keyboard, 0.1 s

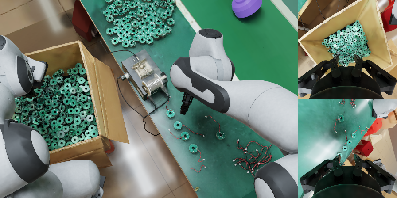R 136 1031 323, -13 91 -39, -30 -41 -86, 50. L -430 1037 401, 0 100 0, -20 0 -98, 55. Camera 1192, 0 95 32, 100 0 0

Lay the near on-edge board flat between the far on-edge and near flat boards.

-
